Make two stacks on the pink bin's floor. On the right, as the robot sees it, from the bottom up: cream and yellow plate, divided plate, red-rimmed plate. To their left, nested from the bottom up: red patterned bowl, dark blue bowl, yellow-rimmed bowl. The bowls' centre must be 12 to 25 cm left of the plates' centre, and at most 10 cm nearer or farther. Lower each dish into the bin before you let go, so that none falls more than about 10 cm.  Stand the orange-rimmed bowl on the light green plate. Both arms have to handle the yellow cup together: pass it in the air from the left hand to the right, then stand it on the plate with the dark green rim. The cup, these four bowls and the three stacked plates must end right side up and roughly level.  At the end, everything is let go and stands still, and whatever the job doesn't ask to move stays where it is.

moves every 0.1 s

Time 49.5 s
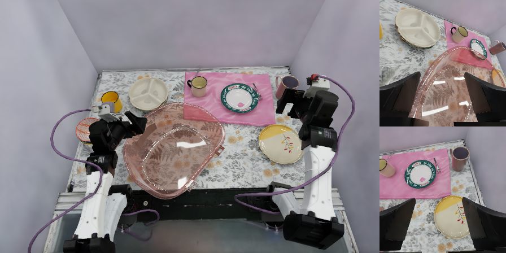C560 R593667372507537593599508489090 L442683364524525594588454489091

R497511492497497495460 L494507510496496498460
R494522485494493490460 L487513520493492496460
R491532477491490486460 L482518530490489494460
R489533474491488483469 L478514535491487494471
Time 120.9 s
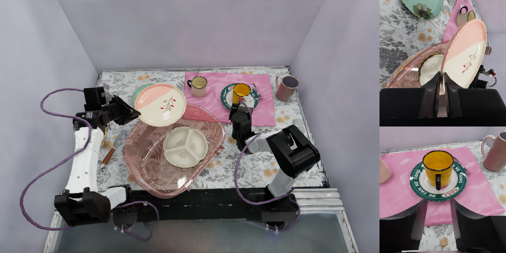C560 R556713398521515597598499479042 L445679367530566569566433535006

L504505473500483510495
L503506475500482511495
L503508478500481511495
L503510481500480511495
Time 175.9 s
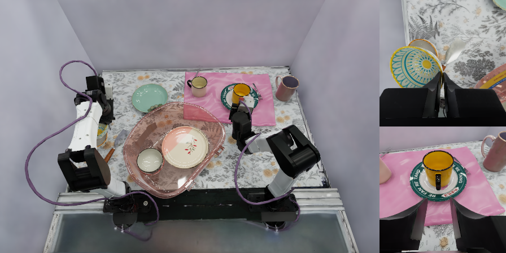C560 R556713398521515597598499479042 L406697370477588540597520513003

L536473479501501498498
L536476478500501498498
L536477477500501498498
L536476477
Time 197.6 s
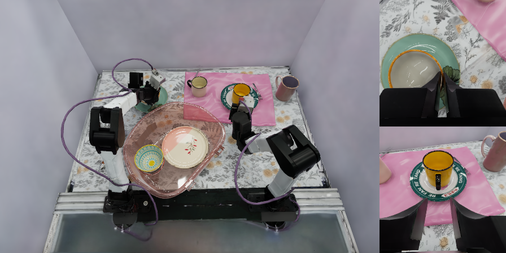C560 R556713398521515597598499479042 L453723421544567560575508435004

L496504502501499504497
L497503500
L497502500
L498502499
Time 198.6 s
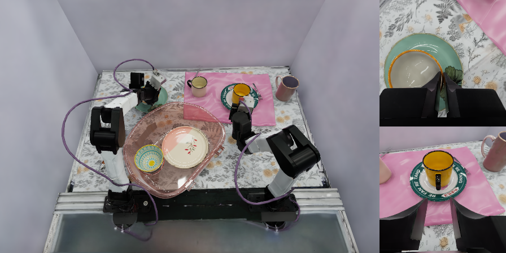C560 R556713398521515597598499479042 L452724421542567561575512435004

L500501498
L500501498
L500501498
L500501498499500500521
L500500498499500500521
L500497497499500500519
L501493498
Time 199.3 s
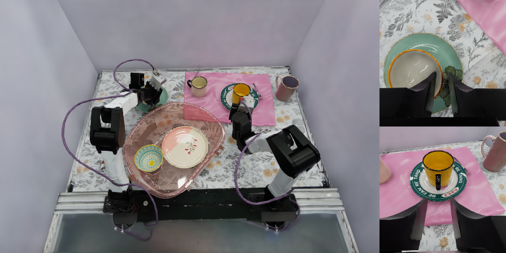C560 R556713398521515597598499479042 L452724421542567561575512435024

L502475495501499499500
L503456493503499498500
L500448484508498496500
L497441477513498494500
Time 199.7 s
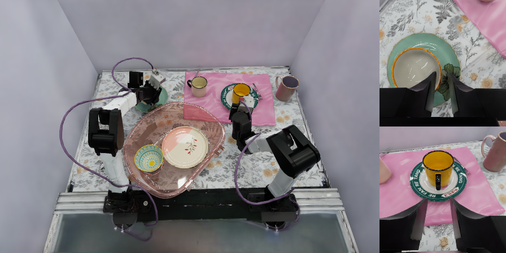C560 R556713398521515597598499479042 L452719418542566562576513436024

L498445479505499497500
L502451489495501501500
L504466500493501501500
L503481498492501501500
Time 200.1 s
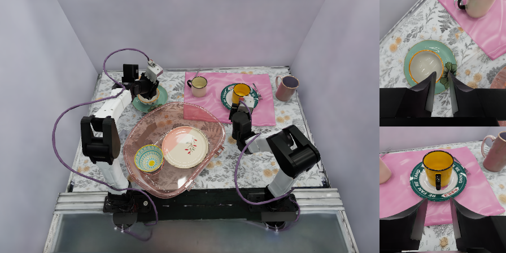C560 R556713398521515597598499479042 L452703417542563566576515437024

L501503491492500501500
L501510490492500501500
L501504496496500500500
L501501499
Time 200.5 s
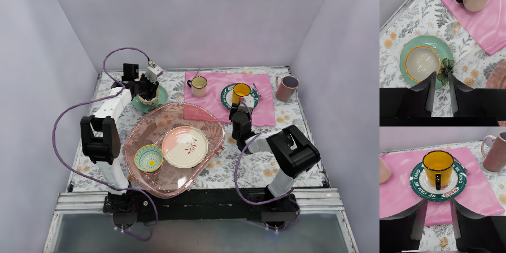C560 R556713398521515597598499479042 L452705414542567562576512436024

hold
L502498501
L502495502
L502494503
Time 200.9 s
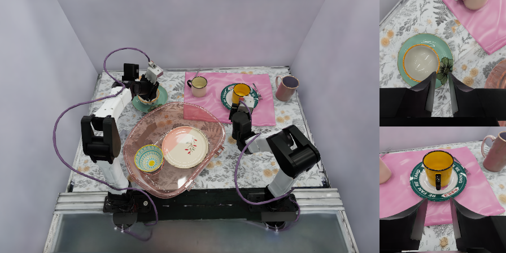C560 R556713398521515597598499479042 L452705414542568560576511436024

L502495502
L501497501
hold
hold
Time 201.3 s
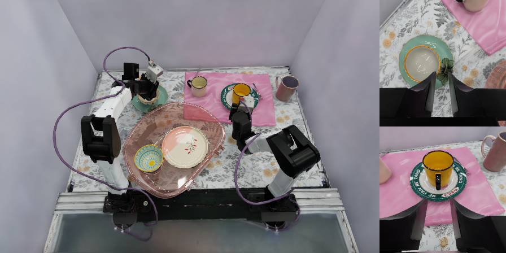C560 R556713398521515597598499479042 L452705414542567561576511436024

hold
hold
hold
hold
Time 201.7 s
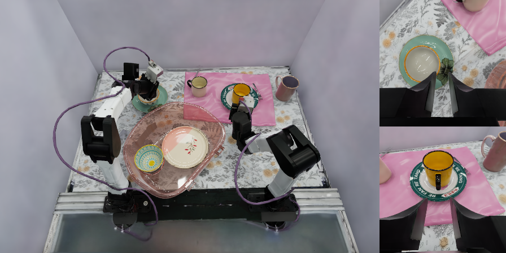C560 R556713398521515597598499479042 L452705414542567561576511436024

hold
hold
hold
hold
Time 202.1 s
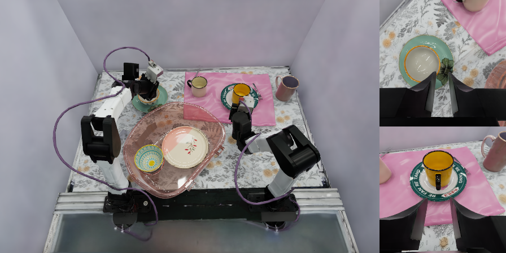C560 R556713398521515597598499479042 L452705414542567561576511436024

hold
hold
hold
hold
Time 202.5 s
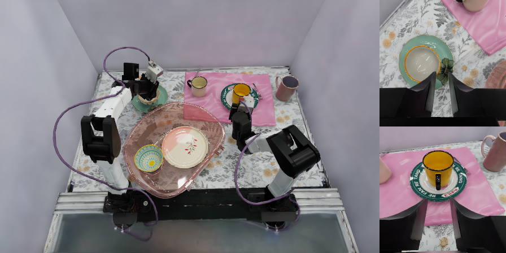C560 R556713398521515597598499479042 L452705414542567561576511436024

done
